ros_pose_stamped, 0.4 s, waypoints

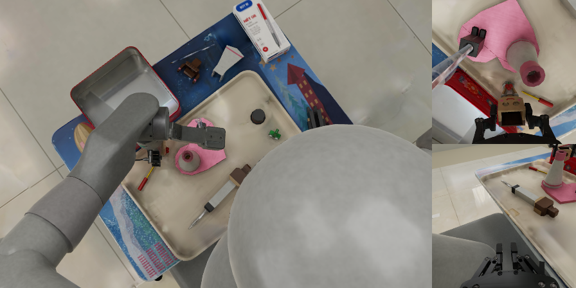R 33 -116 46, 41 84 -34, 90 -44 0, 12. L 328 71 79, 0 0 -100, -80 59 0, 41. Camera 107 74 1241, 13 -9 -99, -59 -81 0
right_pose: {position: {x: 0.0332, y: -0.1159, z: 0.0460}, orientation: {x: -0.694, y: -0.434, z: -0.488, w: 0.303}}
right_gripper: {position: 0.0123}
left_pose: {position: {x: 0.3281, y: 0.0713, z: 0.0792}, orientation: {x: -0.450, y: 0.893, z: 0.000, w: 0.000}}
left_gripper: {position: 0.0415}

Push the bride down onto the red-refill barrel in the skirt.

right_pose: {position: {x: 0.0371, y: -0.1139, z: 0.0630}, orientation: {x: -0.697, y: -0.429, z: -0.490, w: 0.299}}
right_gripper: {position: 0.0211}
left_pose: {position: {x: 0.3277, y: 0.0711, z: 0.0911}, orientation: {x: -0.450, y: 0.893, z: 0.000, w: 0.000}}
left_gripper: {position: 0.0242}
